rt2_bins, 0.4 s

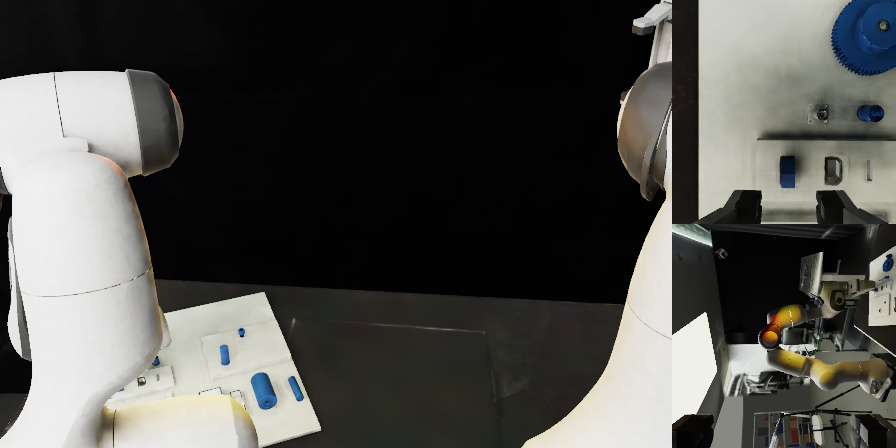R 401 -310 615, -40 91 -10, 4 -10 -99, 78. L 404 442 60, 0 -1 -100, 38 -93 1, 30. Camera -387 31 880, 84 3 -54, 4 -100 0

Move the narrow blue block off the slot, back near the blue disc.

0 128 128 128 128 128 128 0 128 128 115 128 127 131 154
